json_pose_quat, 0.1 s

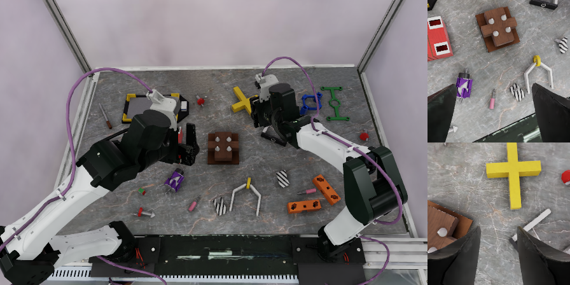R 417 -114 145, 78 35 -52, 41 -91 -1, 41. L 215 115 280, 71 -38 -60, -34 -92 18, 84. Camera -172 6 956, 50 3 -86, 1 -100 -3
{"right": {"position": [0.417, -0.114, 0.145], "rotation": [0.106, -0.854, -0.178, -0.477], "gripper": 0.041}, "left": {"position": [0.215, 0.115, 0.280], "rotation": [0.159, 0.886, -0.115, 0.420], "gripper": 0.084}}

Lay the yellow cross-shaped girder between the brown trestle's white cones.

{"right": {"position": [0.471, -0.112, 0.107], "rotation": [0.119, -0.822, -0.197, -0.521], "gripper": 0.040}}
